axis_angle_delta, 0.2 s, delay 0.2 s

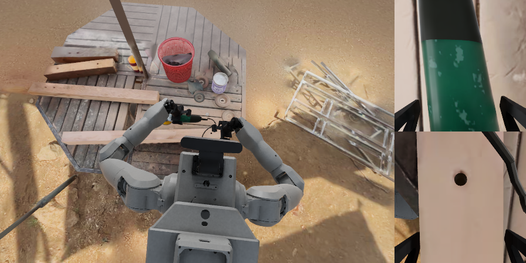R 427 -96 66, -4 37 -93, 99 14 1, 89. L 520 179 36, 1 -35 -94, -100 0 -1, 84. Camera -2 31 1299, 33 2 -94, 11 -99 2

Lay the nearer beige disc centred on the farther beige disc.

right position: 0.1 0.0 0.2; rotation: 0.80 0.10 -0.59 0.1; gripper: 9.0
left position: -0.2 -0.1 0.1; rotation: -0.35 0.64 -0.68 0.8; gripper: 8.5
